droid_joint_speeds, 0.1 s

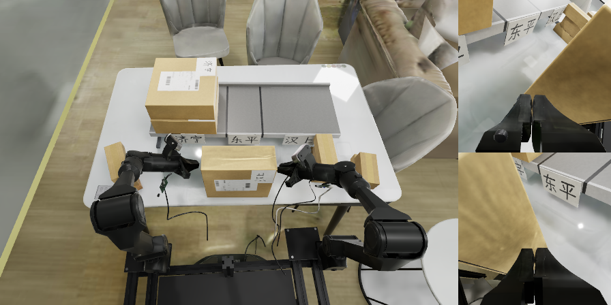R joints -1 74 -32 74 49 -95, 259 -139 150, 39 71 -59, 75 -62 -24, 0. L joints 13 87 -42 -68 66 98, 283 171 147, 27 -78 -57, -77 -53 36, 0. Camera -136 49 954, 50 0 -87, -1 -100 -1

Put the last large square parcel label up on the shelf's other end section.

[-0.01, 0.00, 0.00, 0.00, 0.00, -0.01, 1.00, 0.04, -0.09, 0.12, 0.01, 0.02, 0.04, 1.00]
